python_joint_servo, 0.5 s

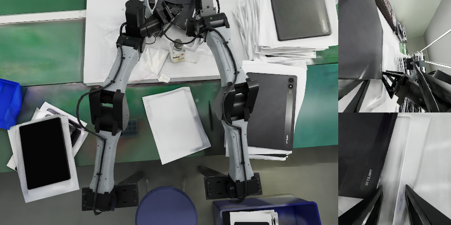R joints 8 157 150 -51 3 16, 636 -154 48, 54 2 -84, -14 -98 -11, 45. L joints -15 159 139 2 42 -62, 654 -63 117, 50 -83 -23, -11 -33 94, 97. Camera 145 1 766, 20 -2 -98, -8 -100 0
right.servo_j([0.133, 2.733, 2.621, -0.899, 0.048, 0.287])
right.gripper.move(0.045)
left.servo_j([-0.261, 2.782, 2.434, 0.027, 0.739, -1.079])
left.gripper.move(0.097)

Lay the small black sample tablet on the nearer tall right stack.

right.servo_j([0.136, 2.732, 2.609, -0.887, 0.055, 0.281])
right.gripper.move(0.046)
left.servo_j([-0.295, 2.760, 2.400, 0.043, 0.658, -1.039])
left.gripper.move(0.096)
